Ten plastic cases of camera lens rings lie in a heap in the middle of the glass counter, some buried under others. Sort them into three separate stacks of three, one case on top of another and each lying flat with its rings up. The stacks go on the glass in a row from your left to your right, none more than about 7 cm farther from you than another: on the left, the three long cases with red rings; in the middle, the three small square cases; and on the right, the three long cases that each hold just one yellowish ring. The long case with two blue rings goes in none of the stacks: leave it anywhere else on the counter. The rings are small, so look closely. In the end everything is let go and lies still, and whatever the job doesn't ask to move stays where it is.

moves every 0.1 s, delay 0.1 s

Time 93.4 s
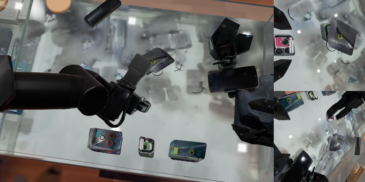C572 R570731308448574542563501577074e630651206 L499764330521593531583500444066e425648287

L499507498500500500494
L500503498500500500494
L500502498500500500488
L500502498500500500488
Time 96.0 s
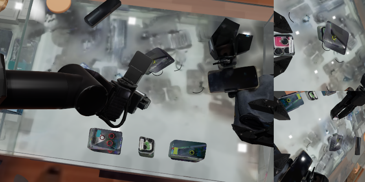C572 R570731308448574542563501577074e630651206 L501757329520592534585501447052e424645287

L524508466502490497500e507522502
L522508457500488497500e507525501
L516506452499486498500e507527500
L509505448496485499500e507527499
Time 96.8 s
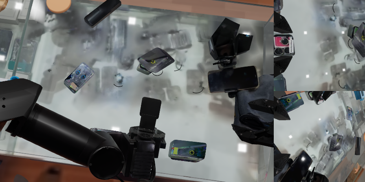C572 R570731308448574542563501577074e630651206 L508758300506592539599500484052e428661287

L501502487e501505499
L501501496
hold
hold
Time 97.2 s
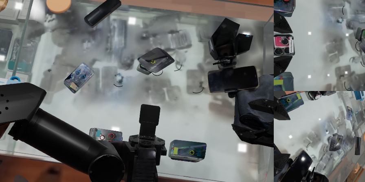C572 R570731308448574542563501577074e630651206 L508759296505593537599500487052e429664286

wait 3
L501503499
L501505500
L500509500501500501500
L500510500
L499507499e507496502
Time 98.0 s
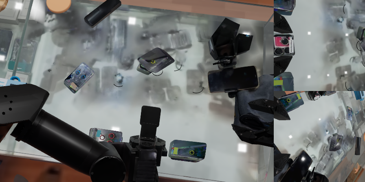C572 R570731308448574542563501577074e630651206 L508761296505592538599500487052e430665286

L499504501e506493502
L500502503
L500502502501501500515
L500501502501501500515
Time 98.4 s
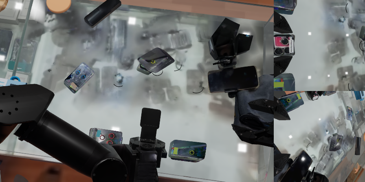C572 R570731308448574542563501577074e630651206 L508763295505593538599500487053e432664287

L500500501500500500512
L500499502500500500505
L500499502
L500499502
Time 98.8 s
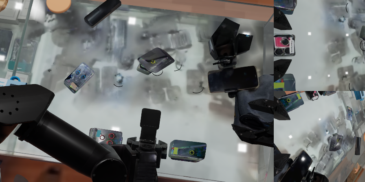C572 R570731308448574542563501577074e630651206 L508763295505593538599501487066e432664287

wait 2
L500494501
L500488501
L500485501
L500485501500500500522
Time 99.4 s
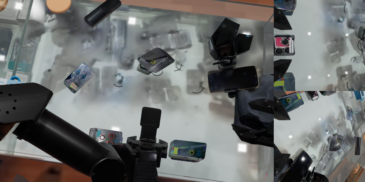C572 R570731308448574542563501577074e630651206 L508760295505592538599500487066e431662287

L500485501500500500522e502484503
L500487501501500500517e504484503
L501492502501500500506
hold
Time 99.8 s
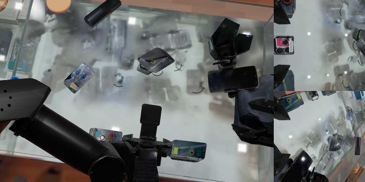C572 R570731308448574542563501577074e630651206 L508755295505592538599500487087e431658288

hold
hold
L503500503501501499500e500500500
L511501513503503497500e502500500
L520501526506506495500e503499501
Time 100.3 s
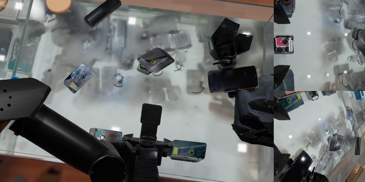C572 R570731308448574542563501577074e630651206 L509755297506592539599499486088e432657288

L527500538508510493500e505498501
L533499546510512492500e506497501
L534498553512514493500e508497501
L533498555512517494500e509497501
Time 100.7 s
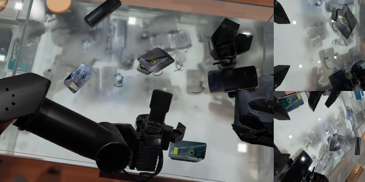C572 R570731308448574542563501577074e630651206 L522754312523585547595491469088e433656288

L528498556511518496500e509496501
L521498556511519498500e509496501
L513499554510519501500e510496501
L502501552507518504500e510496501
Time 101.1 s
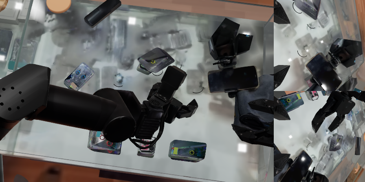C572 R570731308448574542563501577074e630651206 L534754333543576549581492442088e437655289

L493502549505516506500e510496501
L484502546504513508500e510496501
L477503541502511509500e509497501
L473501536501509509500e508497500
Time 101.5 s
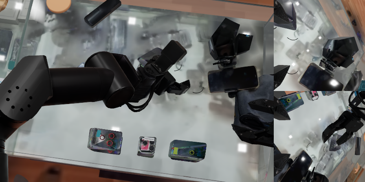C572 R570731308448574542563501577074e630651206 L531755351547577542565502424088e441653289

L472500531500506508500e507497500
L475499525499504507500e506498500
L479498518499503506500e505499500
L488498511499501503500e503499500
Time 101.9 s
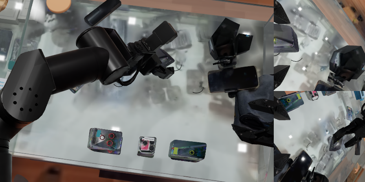C572 R570731308448574542563501577074e630651206 L520756362542583537557508418088e443653289

L496499505e502499500
hold
hold
hold
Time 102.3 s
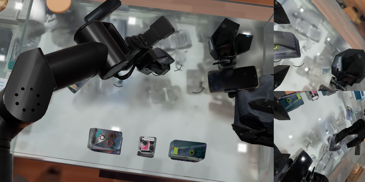C572 R570731308448574542563501577074e630651206 L518755364540584536557508418088e444652289

hold
L501505500501500499500
L501511500
L498517498501500500500
L498518498
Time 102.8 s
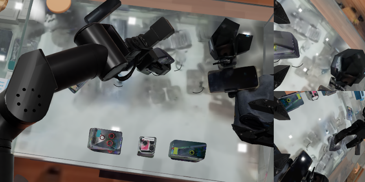C572 R570731308448574542563501577074e630651206 L519757365542583538557509418088e444654289

L499517498
L499511498e497513499
L500509498e496512499
L499509499
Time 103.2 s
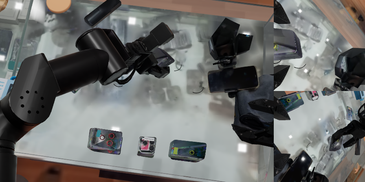C572 R570731308448574542563501577074e630651206 L519762364541583538556510418088e445658289

L498508499499500499495
L499504498500500499495
L499502499500500500490
L499502499500500500490
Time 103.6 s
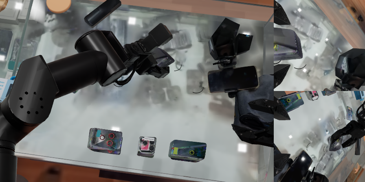C572 R570731308448574542563501577074e630651206 L519763364542582538556509418084e444660289

L499502499500500500490
L499502499500500500490
L499502499500500501490
L499502499500500501490
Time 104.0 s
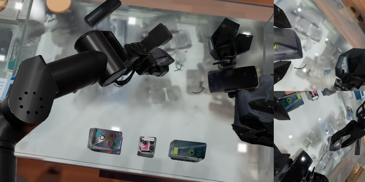C572 R570731308448574542563501577074e630651206 L519763364542582538556509418071e444660289

L499502499500500500490
L499502499499500500490
L498503498499500501490
L498504498500500501490
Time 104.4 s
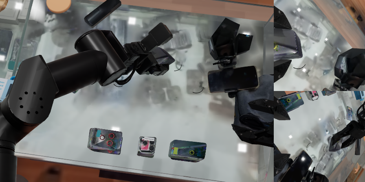C572 R570731308448574542563501577074e630651206 L519763365543582538556509418067e444660289

L498504498500500501495
L498504497499500501495
L497500497499500501495
L497496497499500501505
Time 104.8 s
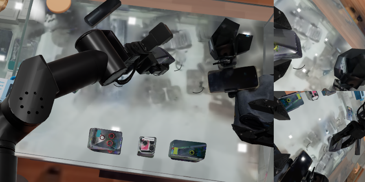C572 R570731308448574542563501577074e630651206 L519762365542582538556509418066e444660289

L498491498
L498486500
L499484501501500500505
L499489501
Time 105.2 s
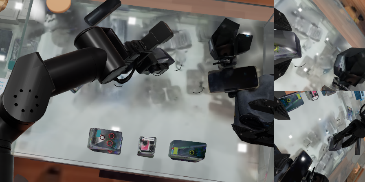C572 R570731308448574542563501577074e630651206 L519759364542583537556509418061e443657289

L499491501
L499491500
L499493501e494501500
L499497501e495503500
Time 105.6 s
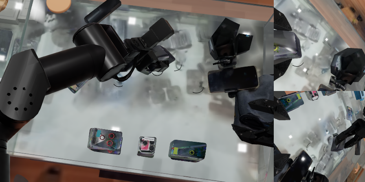C572 R570731308448574542563501577074e630651206 L519755364542582538556510417061e441655289

hold
L498503498
L498502499
L499502499
L499502499
L499502499
L499502499
L499502499
L499502499
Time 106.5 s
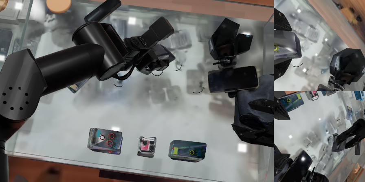C572 R570731308448574542563501577074e630651206 L519754364542582538556510418061e440655289

hold
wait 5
L501500496499502499500
L503500493499504499500
L504499490499507498500
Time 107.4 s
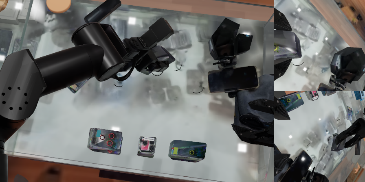C572 R570731308448574542563501577074e630651206 L519755363543583537555508417061e440655289

L505499487499509498500
L503498488500509498500
L503498490500507499500
L502499490499507499500
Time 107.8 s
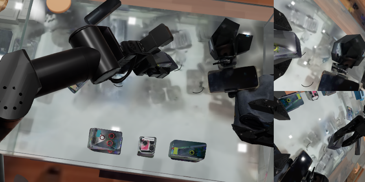C572 R570731308448574542563501577074e630651206 L521755358549582530545506411061e437655289

L504498488499509498500
L503498488499509498500
L503498488499509498500
L503498489499508499500
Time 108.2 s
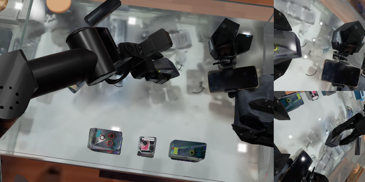C572 R570731308448574542563501577074e630651206 L522755352555581522533503406061e436654289

L503499490499507499500
L504499491499507499500e497504499
L503499491499507499500
L503500491499505498500
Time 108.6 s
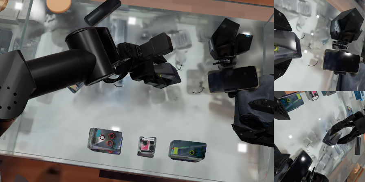C572 R570731308448574542563501577074e630651206 L524755348558580515523501403061e435655289

L501500494500504499500
L501501493499504500500
L502500493499504500500
L503499495499504499500
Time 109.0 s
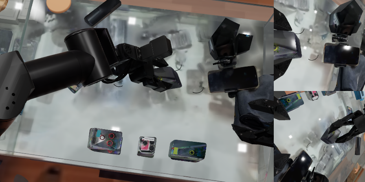C572 R570731308448574542563501577074e630651206 L524755345559580510517500401061e434655289

L503499495500504499500
L501500496500504500500
L501501494499504500500
L502500496500503499500
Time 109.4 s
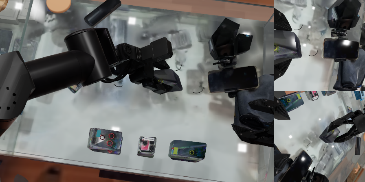C572 R570731308448574542563501577074e630651206 L525755343560579506512499401061e434656289

L502500496500503499500
L501501494499503500500
L501501495499503500500
L502500496499503500500
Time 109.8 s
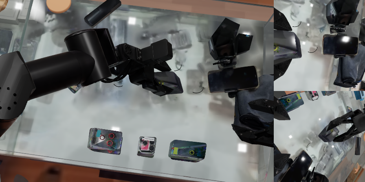C572 R570731308448574542563501577074e630651206 L526754341561579503508498400061e434656289

L502500496500503500500
L502500496500503500500
L502500495499504499500
L502500497
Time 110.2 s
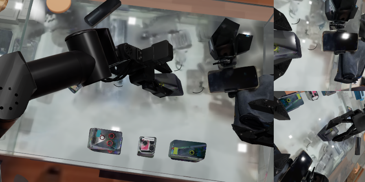C572 R570731308448574542563501577074e630651206 L526754339562579500503497400061e435656289

hold
hold
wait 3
L503500495e500498500
L512499482500501500500e500495501
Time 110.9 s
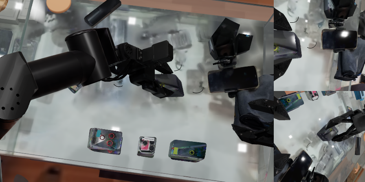C572 R570731308448574542563501577074e630651206 L527755338562578499502497400061e435656289

L523497463500503499500e501491501
L530495447500505499500e501488501
L529495435500506500500e502486501
L524494427499507500500e502484501
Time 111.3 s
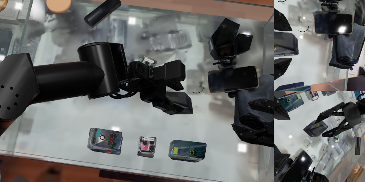C572 R570731308448574542563501577074e630651206 L536754322563578497498497400059e435653289

L516494426499507501506e502484501
L508495434499506501500e501486500
L500500500500500500500
L500500500500500500500
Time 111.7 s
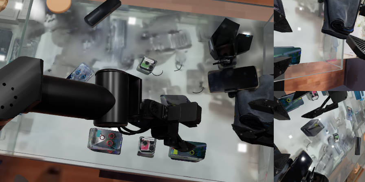C572 R570731308448574542563501577074e630651206 L542753297562578490490495401055e436648289

L500500496
L502499484
hold
L499499502
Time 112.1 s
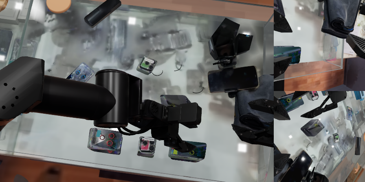C572 R570731308448574542563501577074e630651206 L542753297562578491490496401055e436648289

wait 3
L497498503e497499500
L489496510500498500500e488499499
L477493519500496499500e476499497
L465490529500494499500e465498494
L454487536500493499500e456498490
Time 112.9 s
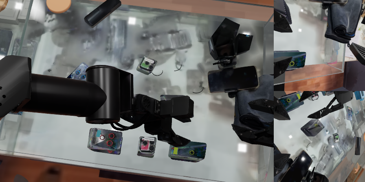C572 R570731308448574542563501577074e630651206 L535751302562578493494496400055e429648288

L445484539501491498500e448498484
L436482540501490498500e443498478
L428481538501489498500e441499472
L423481536501488498500e441500465
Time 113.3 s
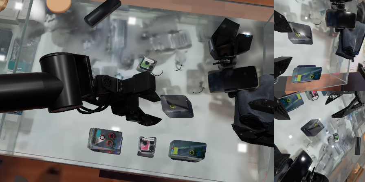C572 R570731308448574542563501577074e630651206 L512745317564577501505497400055e409647281

L420482529501487498500e443502459
L419482523502487499500e447503454
L421484516502488499500e453504451
L426485510501488498500e460505450
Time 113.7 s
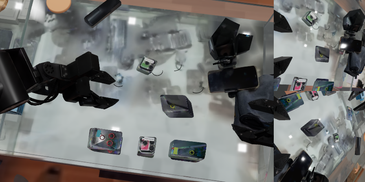C572 R570731308448574542563501577074e630651206 L480739327564576513521499402055e388648265

L432488504501489499500e467506452
L440490501501490499500e474506456
L452492498501492499500e481505463
L464495497501494500500e487504472
